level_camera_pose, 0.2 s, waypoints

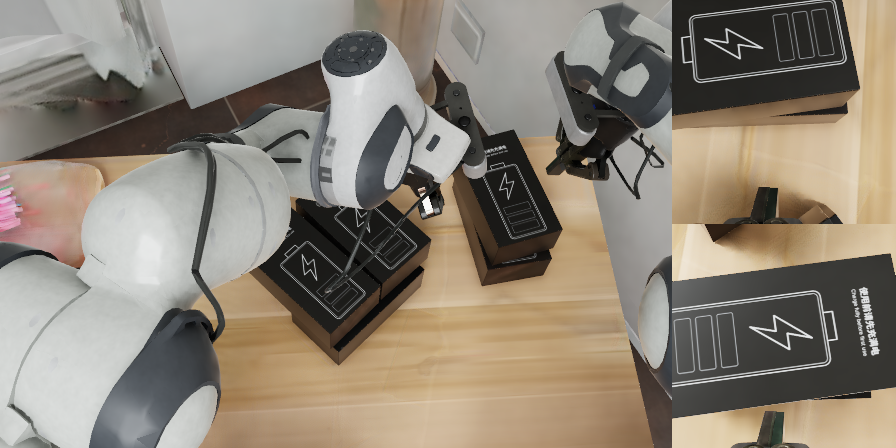R 311 1004 624, -32 95 -2, -16 -3 99, 0. L 137 1003 570, 34 94 2, 15 -3 -99, 0. Camera 1166, 0 88 47, 100 0 0
R578751406468595498484497599000 L534751393534594502515497401000

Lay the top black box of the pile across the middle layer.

R579752408466594492477500597000 L537752398534594508524500403000
